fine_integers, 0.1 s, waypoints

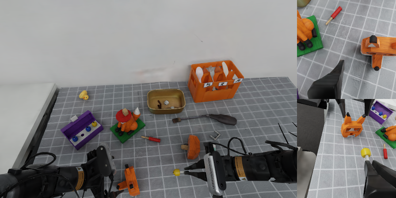R 171 -60 105, 13 80 -59, 97 2 24, 3. L 178 167 70, 29 -49 -82, -92 -37 -10, 98. Camera 11 42 616, 66 2 -75, -1 -100 -3
17120,-5975,10459,-16030,-18408,-10609,340,17807,16680,7038,22799,-15936,7861,9847

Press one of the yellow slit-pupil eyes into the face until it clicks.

16776,-5740,9733,-16293,-18527,-10367,0,16582,14894,6582,22106,-15894,7447,9956
